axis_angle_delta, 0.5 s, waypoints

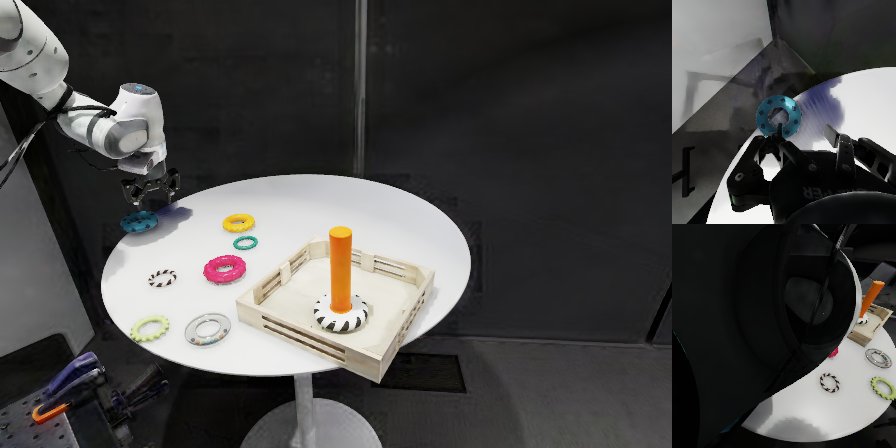R 501 581 60, 2 34 -94, 100 -6 0, 73. Camera 184 -484 528, 61 64 -48, 72 -69 -1

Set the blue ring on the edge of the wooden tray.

position: 0.0 1.4 -3.9; gripper: 7.2
